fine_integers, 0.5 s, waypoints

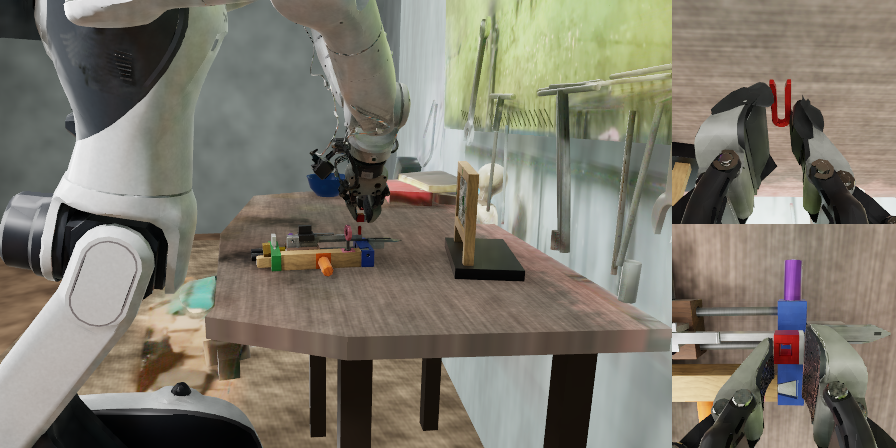R 378 4 86, -3 49 -87, 100 5 0, 18. L 421 158 75, 8 -1 -100, -4 100 -2, 10. Camera 214 -1083 336, 10 97 -24, 99 -11 0
37837,375,8602,-18739,-19766,-4962,1770,42080,15791,7475,-625,30582,-234,966

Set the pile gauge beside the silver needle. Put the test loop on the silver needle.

37795,-23,8002,-18577,-19830,-4949,0,42039,15851,7528,-778,30651,-238,0
